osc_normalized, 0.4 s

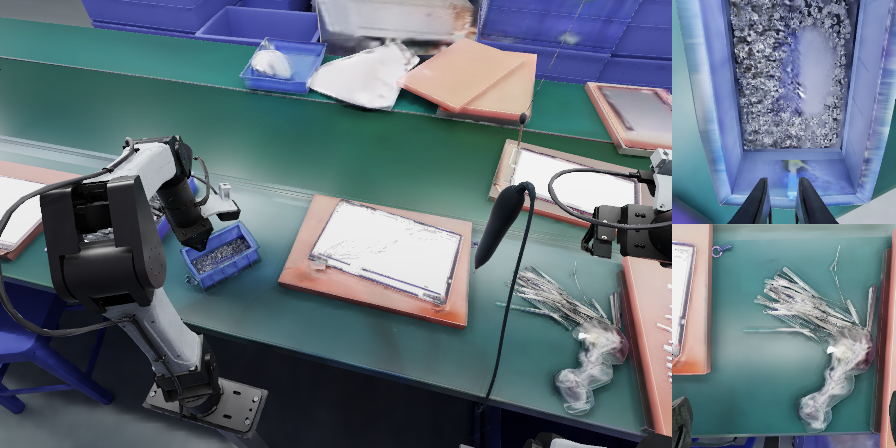R 274 -320 303, 45 0 -89, 2 -100 0, 98. L 263 402 97, 1 1 -100, -65 -76 -2, 15. Camera -121 3 719, 63 16 -76, 24 -97 0

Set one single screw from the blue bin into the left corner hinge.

[0.000, 0.000, 0.000, 0.000, 0.000, 0.000, -1.00, 0.002, -0.002, 0.002, 0.001, 0.003, 0.000, 0.71]
